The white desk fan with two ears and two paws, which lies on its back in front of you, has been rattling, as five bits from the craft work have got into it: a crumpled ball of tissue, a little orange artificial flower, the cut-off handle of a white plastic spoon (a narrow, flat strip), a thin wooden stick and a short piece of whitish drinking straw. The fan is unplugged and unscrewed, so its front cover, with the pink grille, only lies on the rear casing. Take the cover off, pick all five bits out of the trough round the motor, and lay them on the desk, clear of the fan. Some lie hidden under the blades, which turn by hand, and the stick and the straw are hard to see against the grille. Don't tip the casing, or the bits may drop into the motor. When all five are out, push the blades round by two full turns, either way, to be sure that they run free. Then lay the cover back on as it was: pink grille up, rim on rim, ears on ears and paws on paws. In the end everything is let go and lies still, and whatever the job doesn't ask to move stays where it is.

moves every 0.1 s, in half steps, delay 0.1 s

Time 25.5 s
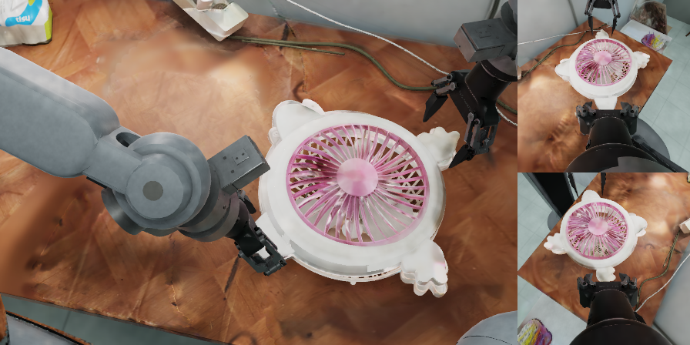C561 R564724388475596491465500594076e567626310 L502724351537591520548500412082e395627370

R504496501499500498460 L499502498500500500460
R502498501500500500460 L498502501500500500460
R502498501500500500460 L498502501500500500460
R502498499500500500460 L498502499500500500460
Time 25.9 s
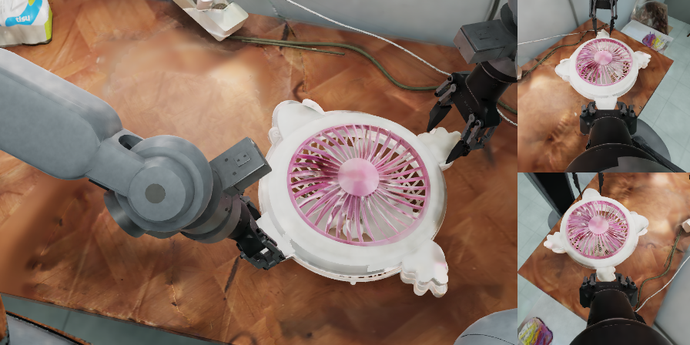C561 R564724388475597491465500594056e567625310 L503724351537591521548500412066e395628371

R499494498 L500498500
R495490497 L502492501
R496476499 L503478503e508468506
R496464501 L503464503e506458507
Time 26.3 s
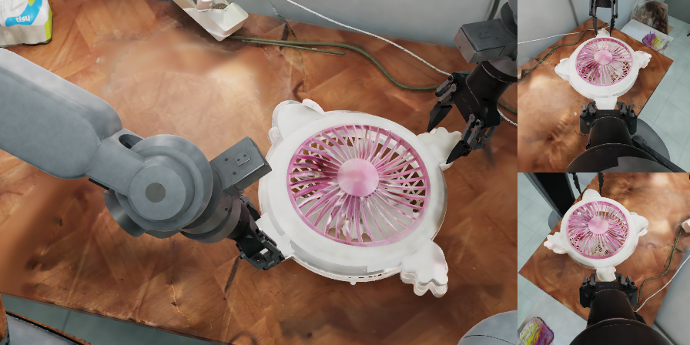C561 R564722387476597491466500594056e568624309 L502723351536591520548500412066e396626371

R498454501 L505452505
R496452501 L503450503
R496468501e504472499 L503466503
R496488501e501482502 L503486503
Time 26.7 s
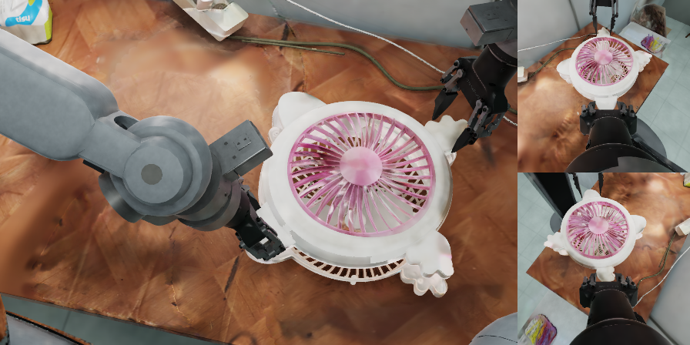C561 R564714387476597491466500594056e569620308 L502716351536591520548500412066e396620372

L504496501
L504496501
L502496501
L502496501
L502496501
L502496501
L502496501
L503496503
L503496503
L502498501
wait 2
R481498505 L483496507
R461496511 L466494512
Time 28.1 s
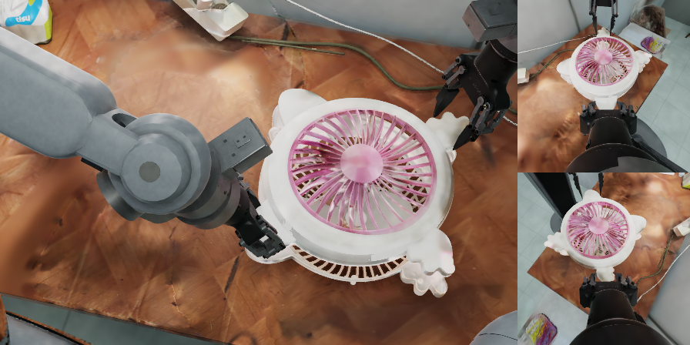C561 R564713388476597491466500594056e569618309 L502714351537591520548500412066e392619371

R449496510500504500490 L448496521500504500490
R445498505500510500490 L439498525500510500490e426466481
R443498504500512500490 L433500529500510500490e423460476
R443498504501512502490e500478500 L433500529500510500490
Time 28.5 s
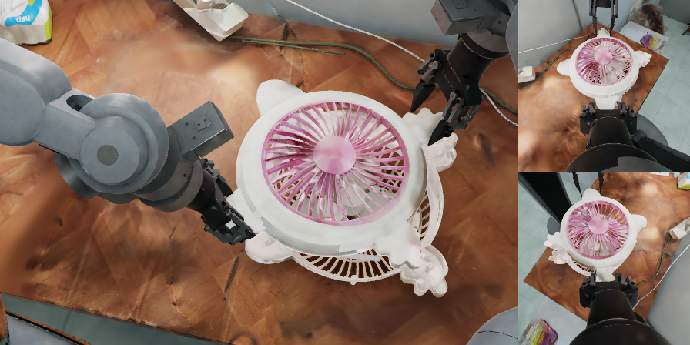C561 R555713389476597492470500595056e569616309 L491714356538591518544500410066e381615368

R443498504501512502490e499476502 L433500529500512500490
R442498502500510500490 L435500528500512500490
R461498501 L459502516e465466481
R460500499499506502490 L458502514498506501490e470462481
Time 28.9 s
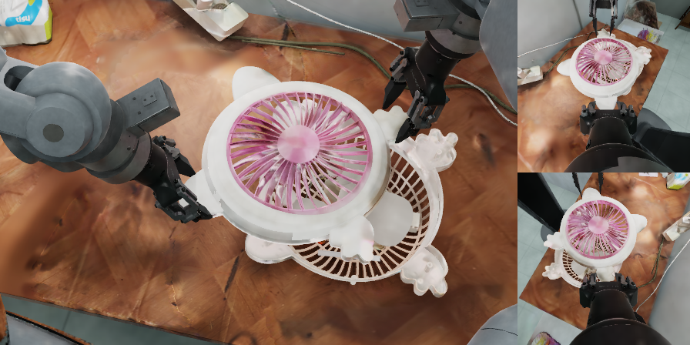C561 R545713390476597495478500598056e569613309 L479714362539591516536500407066e365611361

R451498501501512502490 L445500526498510501490
R437498505501512502490 L432502531499510502490
R457494504501506502490 L457504518
R457494504501506502490 L458504520500504500490
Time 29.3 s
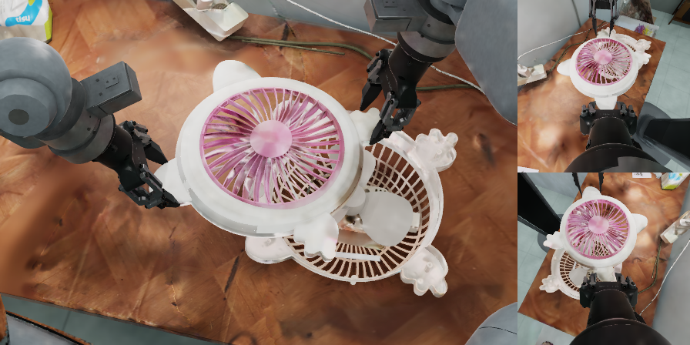C561 R536713390475597496485500599056e569612309 L468713367539591512529500404065e356606354

R447496502501512502490e493486506 L445502528499510498490e461474465
R437496503501512502490e490488509 L434502531498510501490e460472459
R459494503501506502490 L460502520
R457494504501506502490 L460502520498504501490
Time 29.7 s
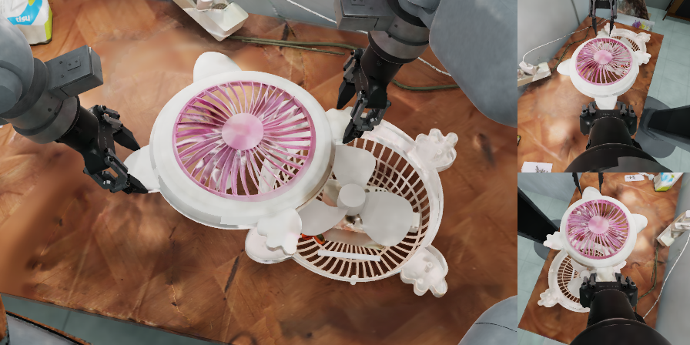C561 R527713391475597498492500600056e567611311 L458713372540591510523501403065e348603348

R447496502501512502490 L445502526499510498490
R435496504501512502490 L434504531499510498490e466492460
R459496501501506502490 L463502517e487484483
R457494504501506502490 L462502519498504501490
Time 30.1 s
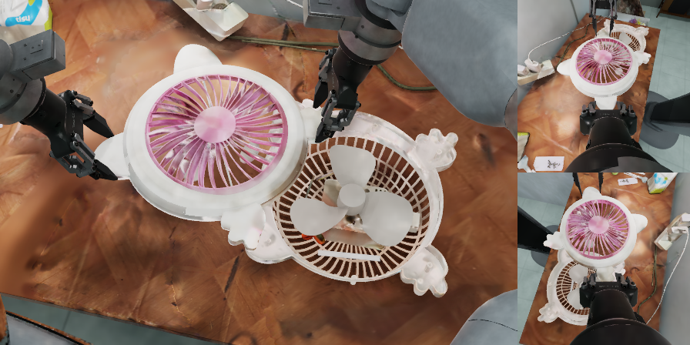C561 R518713391475597500499500600056e566611312 L448713377541591507516501401064e342603341

R444496501501510502490 L449502525498510501490
R433496504501512502490 L436502532498510501490
R432496502499512502490 L436502530498510499490
R432496502501512502490e484520511 L436502530498510499490
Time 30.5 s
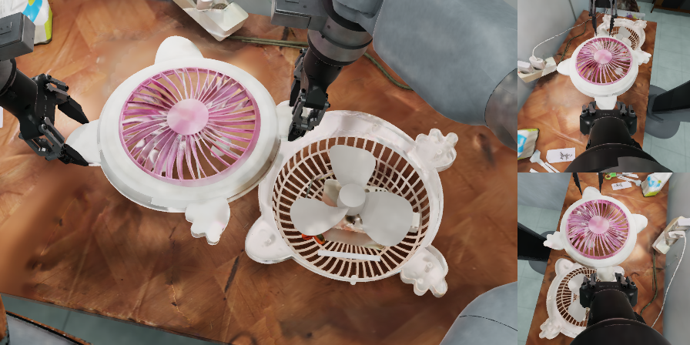C561 R508713391475597502506500600056e563612314 L437713383541591504508501400064e339603336

R434496502501512502490e486522510 L438504530498510499490
R432502500501514502490 L438508532498510499490
R432506500501514502490 L438514532498512499490
R433508498501514502490 L440516531498512499490
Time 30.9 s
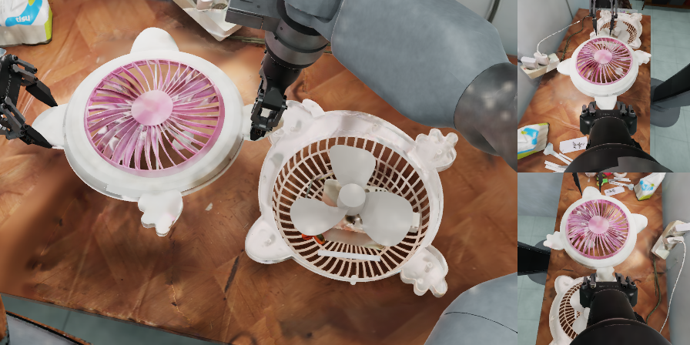C561 R496714392476597504516500599056e560615316 L424714390541591500498501400064e336605333

R438524501501512502490 L445532526498510501490
R442540502501508502490 L450548520498508501490
R456534500 L463540510e508506514
R471542502 L480548503e511510518
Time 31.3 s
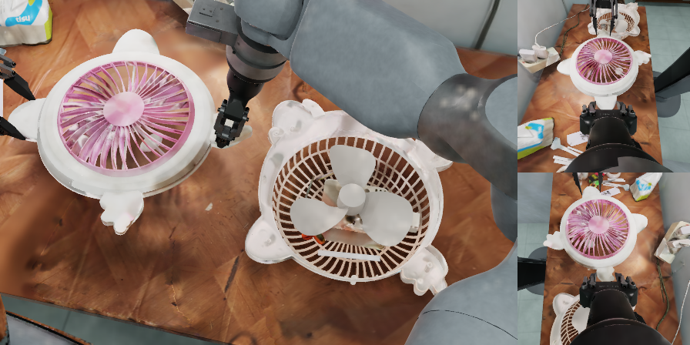C561 R484721391476597507524499597056e555621319 L412721396541591497491500400063e338604336

R483558505e476524511 L490562503
R487546499e482512509 L494548493
R494546500 L500548494
R499558502 L506562498
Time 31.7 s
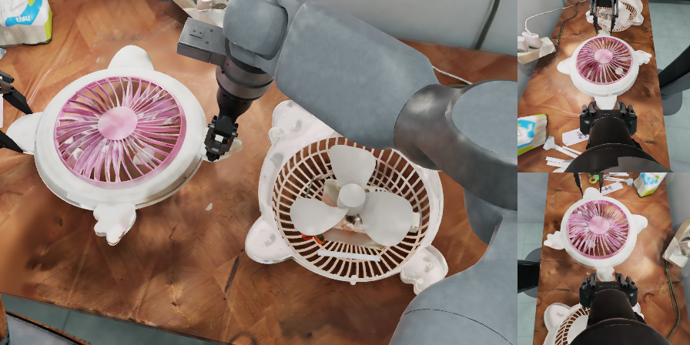C561 R483729392476597507524499597056e551625320 L411730397541591497491501400063e341605339

R495548495 L502548491
R495544497 L500544492
R497552503 L504554499
R495548497 L502548493e518524520
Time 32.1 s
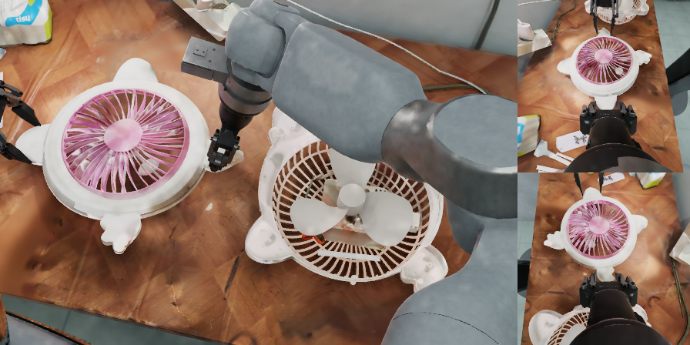C561 R483740392476597507524499597056e549630321 L411740397541591497491501400063e345606345

R496530499 L503532495e507522509
R499510502499502502525 L506512498499500498524
R499502502499502502525 L503504497499500498524
R501498504500502500522 L503502497498500501521
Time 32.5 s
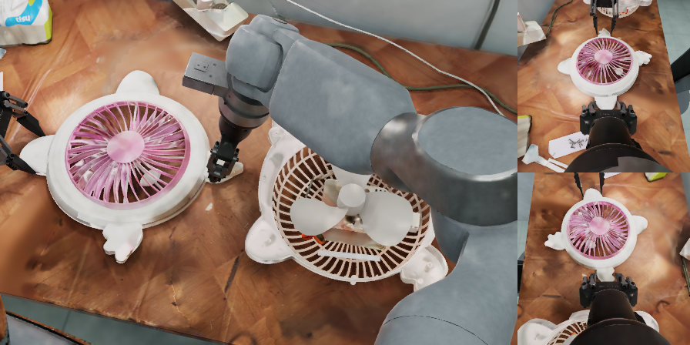C561 R482745392475597506524500597065e547634321 L411745397542591497491501400072e348609347

R509502504499502498507 L498506494498500501507
R509502504 L498506492
R509502504 L494506493
R507502502 L495506495
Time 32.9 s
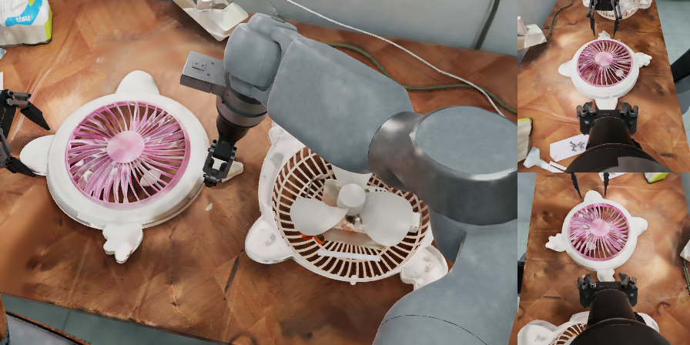C561 R481745392475597506524500597080e546634321 L412745397542591497490501401086e348609348

R507500502 L495504495
R506482500 L493484498
R506464498 L492466500
R504440501 L494444502
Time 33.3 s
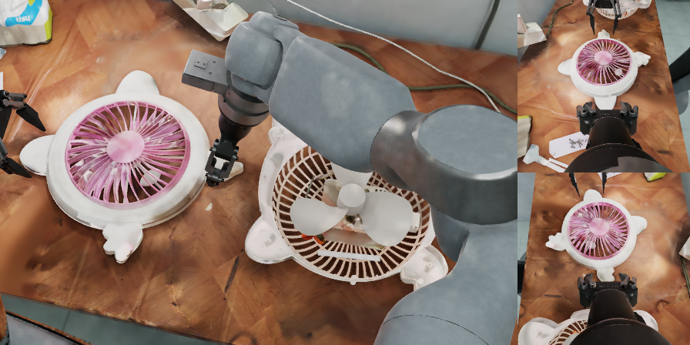C561 R483742392476597506524500597080e548632321 L410742397542591496491500400086e346609345

R504424501 L494430500
R502432501 L500454500
R499450502 L504486501
R496464499 L503500497
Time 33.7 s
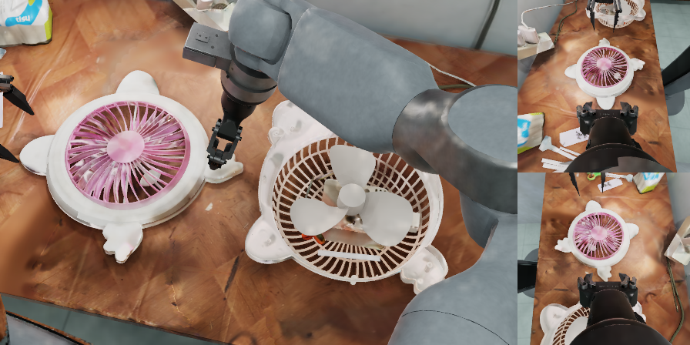C561 R484731392475597506524500597080e551626320 L409734397542591497491501400086e341607340

R498470499
R498474501
R498480501e502472501
R498484501e501472502
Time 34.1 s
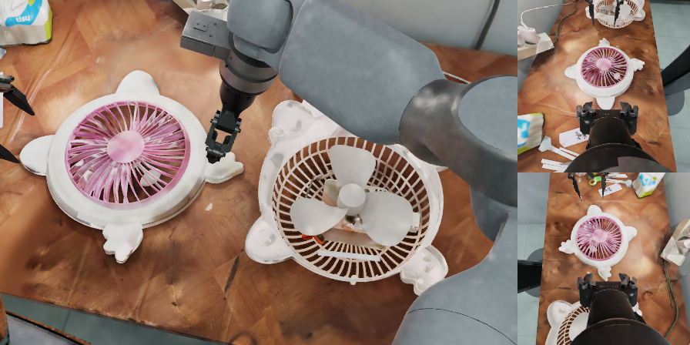C561 R483726392475597506525501597080e552622320 L409734397542591497491500400086e341607340

R502486501
R498486499
R498486499
R498488501
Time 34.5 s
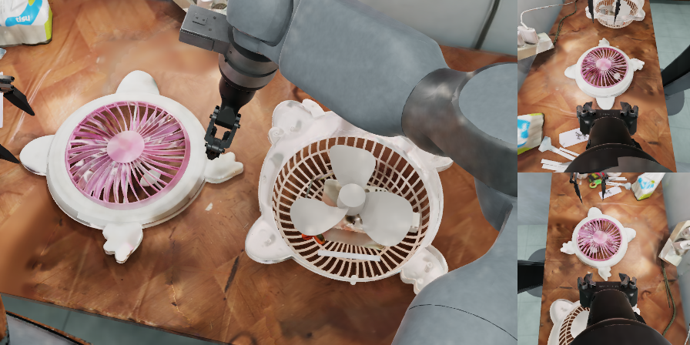C561 R483723392475597506524500597080e552618321 L409734397542591496491500400086e341607340

R498492501e499482502
R498494501e499482502
hold
hold
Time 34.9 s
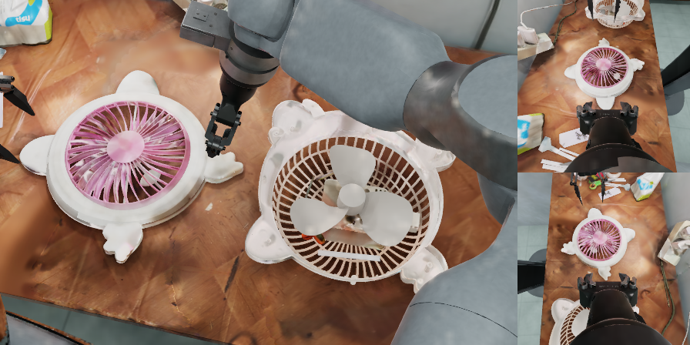C561 R484722392475597506525501597080e552616321 L409734397542591496491500400086e341607340

hold
R496498499
hold
hold
hold
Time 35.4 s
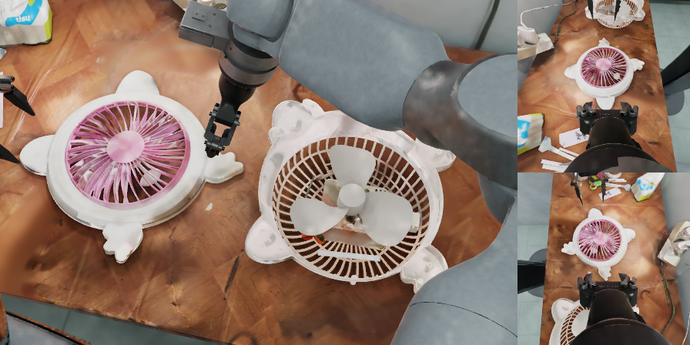C561 R483722392475597506524500597080e553616320 L409734397542591496491500400086e341607340

hold
R524494481501498496494
R546486464500496494494
R559484459498496492500
R558490457498496492486
R559498452497494490487
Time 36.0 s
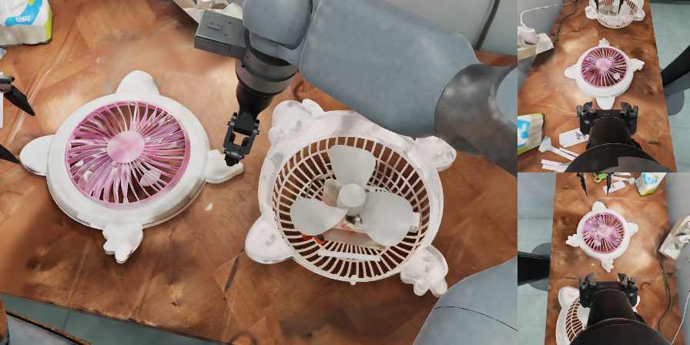C561 R492719385479598505522500598073e559611317 L409734397542591496491500400086e341607340

R559502452497496490491e530462475
R557500453498496492485e528458475
R562498454500494492487
R562500454500496492491
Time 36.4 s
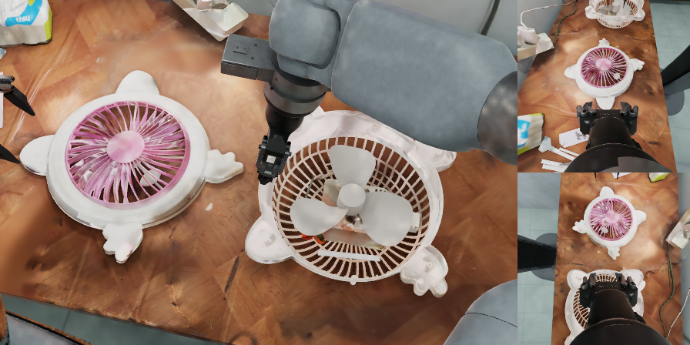C561 R503719376485599503518500598056e565605312 L409734397542591496491500400086e341607340

R557502453498496492485
R557500453497496490487e520462474
R557500453497496490491e516456475
R560498454498494492485
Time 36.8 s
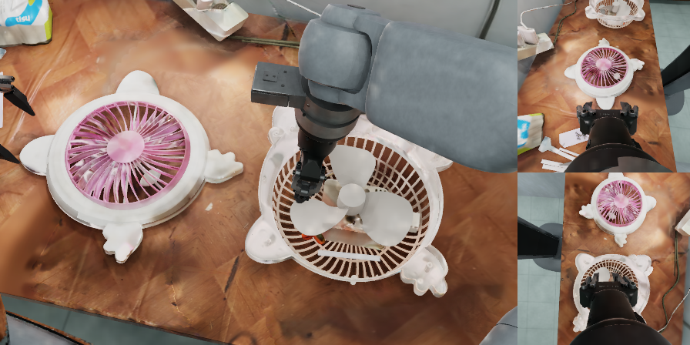C561 R515719367491600502515500599039e571599306 L409734397542591496491500400086e341607340

R561500452498496492487
R560500454498496492491
R552516456498496492488e509472481
R549530459498496492490e503478489
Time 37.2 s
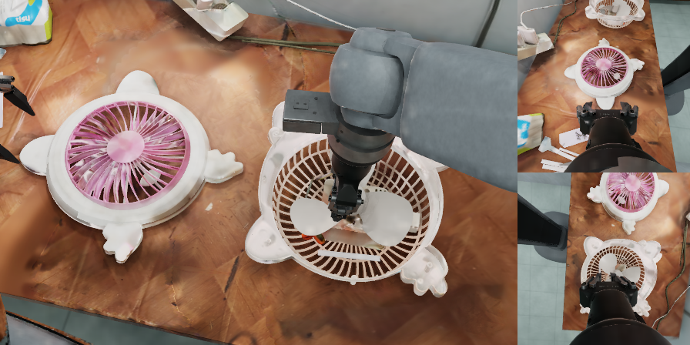C561 R527719358496600501512500599025e575594300 L409734397542591496491500400086e341607340

R545534460498496492493
R525536478
R508538492
R501536498e485504519
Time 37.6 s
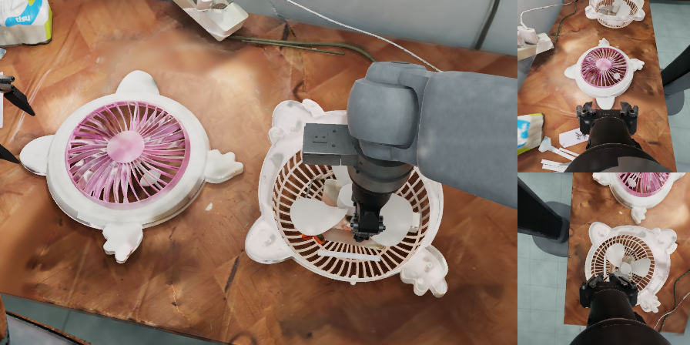C561 R534726353500600500510500600017e575592299 L409734397542591496491500400086e341607340

R502528499e481496520
R508522500
R506518500
R502516499
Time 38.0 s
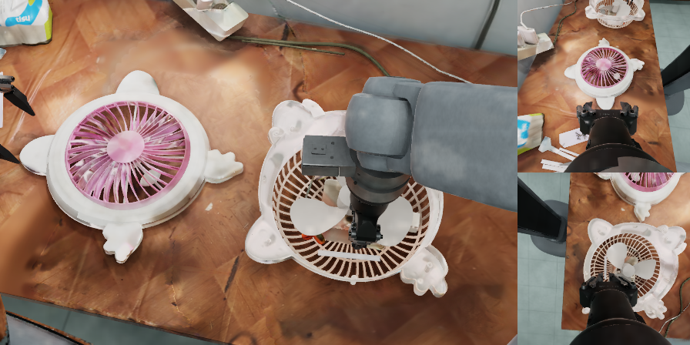C561 R534732352500600500510500600017e573593302 L409734397542591496491500400086e341607340

R502514499e483492515
R502514501e480488516
R507512502
R505510503
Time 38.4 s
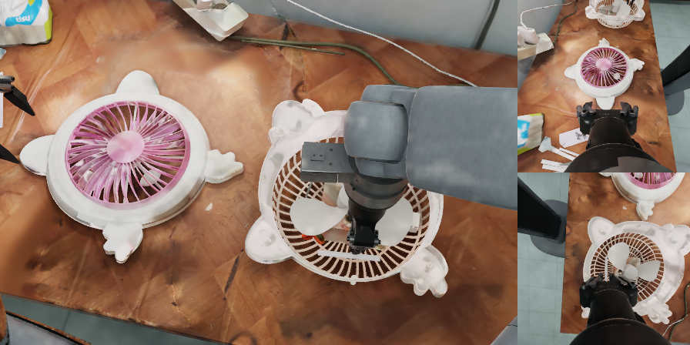C561 R534734352500600500510500600017e571593304 L409734397542591496491500400086e341607340

R502506501
R502504499
hold
Re495496504
Re495494504
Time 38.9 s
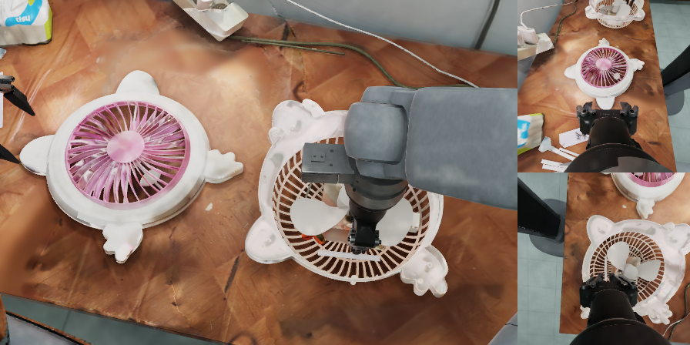C561 R534735352500600500510500600017e570593305 L409734397542591496491500400086e341607340

hold
hold
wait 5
R494520502
R490542501
